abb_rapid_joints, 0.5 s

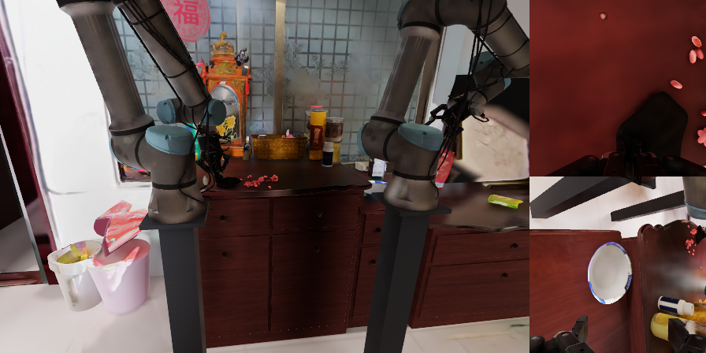R joints 17 -73 97 -70 -70 -71, 324 -648 282, 13 72 -68, 12 67 73, 82. L joints 50 -103 157 -149 -101 154, 253 244 134, -5 -21 -98, -25 -94 21, 9. Camera -715 199 445, 95 -13 -30, -13 -99 1
T_ROB_R: MoveAbsJ [17.4,-73.0,96.9,-70.1,-70.4,-70.7], vmax, fine, tool0;
T_ROB_R: g_MoveTo 82.4;
T_ROB_L: MoveAbsJ [50.2,-103.4,156.5,-148.6,-101.2,154.3], vmax, fine, tool0;
T_ROB_L: g_MoveTo 9.3;

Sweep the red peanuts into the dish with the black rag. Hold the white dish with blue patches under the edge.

T_ROB_R: MoveAbsJ [16.7,-73.3,93.8,-66.7,-70.1,-70.4], vmax, fine, tool0;
T_ROB_R: g_MoveTo 87.6;
T_ROB_L: g_MoveTo 0.1;
